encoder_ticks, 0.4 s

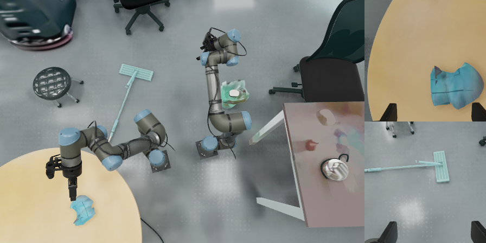R joints -97 -94 -61 -96 124 -58, 548 -262 775, 36 53 -77, 83 -56 0, 87. L joints 26 -78 -52 -99 116 30, -158 571 966, -64 37 -67, 76 23 -61, 88. Camera -284 89 1960, 31 -9 -95, -27 -96 0
941,981,1351,952,3464,1390,87,2341,1164,1460,920,3373,2387,88

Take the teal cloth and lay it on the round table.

941,981,1351,952,3464,1390,87,2336,1160,1473,909,3376,2383,88
